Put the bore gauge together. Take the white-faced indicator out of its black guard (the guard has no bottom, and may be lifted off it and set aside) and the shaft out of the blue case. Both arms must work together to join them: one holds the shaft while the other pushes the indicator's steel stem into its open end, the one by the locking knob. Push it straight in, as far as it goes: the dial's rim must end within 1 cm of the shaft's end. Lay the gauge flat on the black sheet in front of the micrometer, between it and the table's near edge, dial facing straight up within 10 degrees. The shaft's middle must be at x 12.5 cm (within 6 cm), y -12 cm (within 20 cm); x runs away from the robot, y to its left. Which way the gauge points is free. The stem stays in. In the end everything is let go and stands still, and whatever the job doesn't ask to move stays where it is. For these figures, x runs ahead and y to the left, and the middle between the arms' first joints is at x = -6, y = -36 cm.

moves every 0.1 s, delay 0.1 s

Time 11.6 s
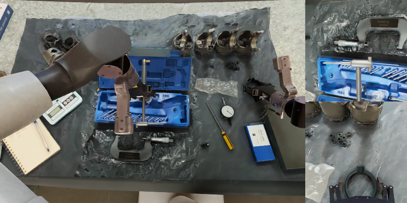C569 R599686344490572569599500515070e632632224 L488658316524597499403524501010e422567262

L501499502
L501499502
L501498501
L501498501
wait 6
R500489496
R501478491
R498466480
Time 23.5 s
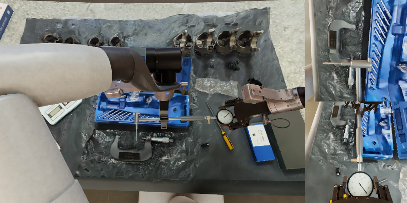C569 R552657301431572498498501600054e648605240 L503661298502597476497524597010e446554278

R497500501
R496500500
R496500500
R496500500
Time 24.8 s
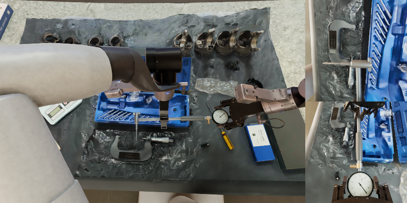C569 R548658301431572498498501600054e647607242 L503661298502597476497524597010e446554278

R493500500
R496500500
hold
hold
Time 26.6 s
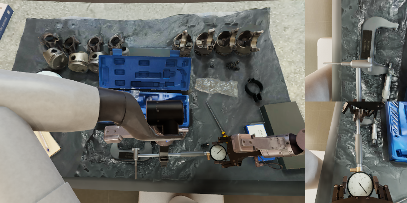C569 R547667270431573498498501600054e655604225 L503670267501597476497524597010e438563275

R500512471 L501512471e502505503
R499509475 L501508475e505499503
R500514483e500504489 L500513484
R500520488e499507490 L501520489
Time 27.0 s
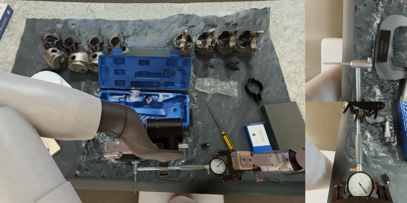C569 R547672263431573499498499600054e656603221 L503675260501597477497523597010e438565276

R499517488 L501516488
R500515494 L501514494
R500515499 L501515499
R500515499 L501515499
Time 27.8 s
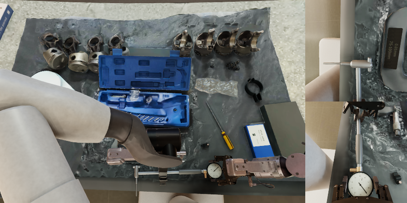C569 R546682260431573498498500600054e655607219 L503685257501597476497524597010e441572278

R500508500 L501508500
R500505499 L501505500
R500505499 L501505499
R500507500 L501506500
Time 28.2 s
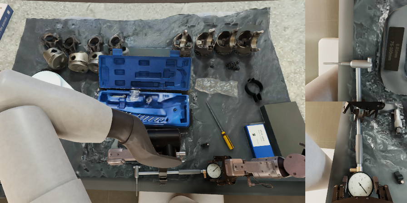C569 R547684260431573498498500600054e654608219 L503687257501597476497524597010e441573279

R500505500 L501505500
L501502500
R500501499500500501518 L501500500500500500514
R500501499500500501518 L501500500500500500510
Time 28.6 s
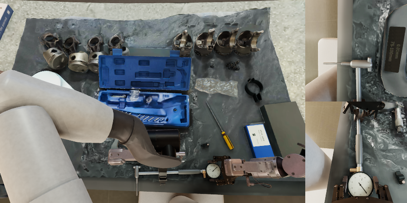C569 R546685260431572498498500600055e654609219 L503688257501597476496524597011e442574279

R501501499500500500515 L501500500500500500507e498504499
Le497504499
hold
hold
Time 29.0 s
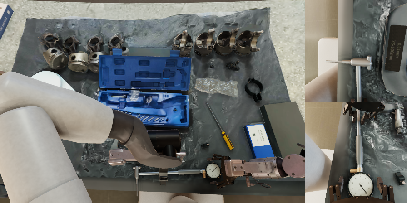C569 R546685260430572498498500600070e654609219 L503688257501597476497524597019e441575279

hold
hold
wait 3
R501491500 L500491502
R503482500 L500482504
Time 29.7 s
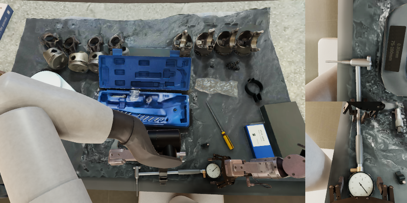C569 R547685259431572498498501600070e655607219 L503687257500597476496524597019e441573278

R507471503 L501472513
R512467505 L502467520
R516464507 L502465527
R518462508 L502464529
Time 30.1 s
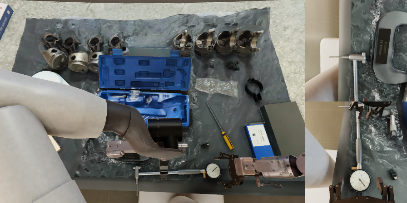C569 R551673260430572498498501600070e658600217 L503675263501597474497526597019e439566277

R512476507 L502478521
R504491504 L501493510e503489499
R499498500 Le503494501
R498498500
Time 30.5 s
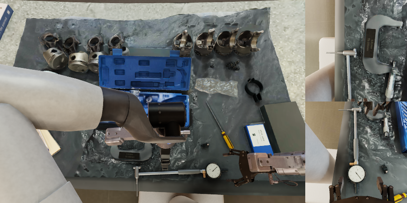C569 R554667262431572499498500600070e660595216 L504669268501597476496524597019e440560276

R499498500
R499498500
R499498500
hold
hold
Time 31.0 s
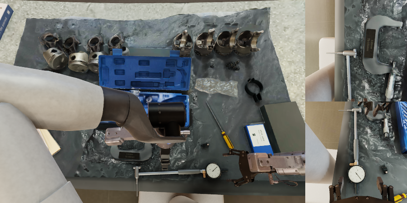C569 R554667262431572498498500600070e660594216 L504669268501597476496524597019e440559276

hold
hold
hold
hold
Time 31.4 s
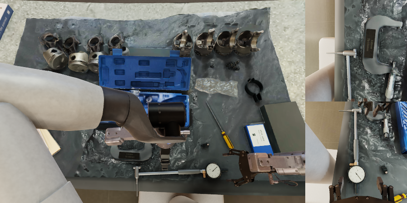C569 R554667262431572498498500600070e660594216 L504669268501597476496524597019e440559276

hold
hold
hold
hold
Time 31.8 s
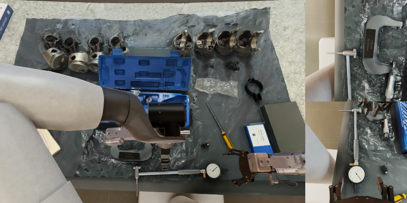C569 R554667262431572498498500600070e660594216 L504669268501597476496524597019e440559276

hold
hold
hold
hold
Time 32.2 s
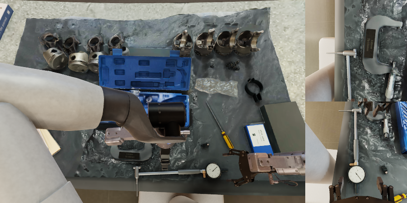C569 R554667262431572498498500600070e660594216 L504669268501597476496524597019e440559276

done
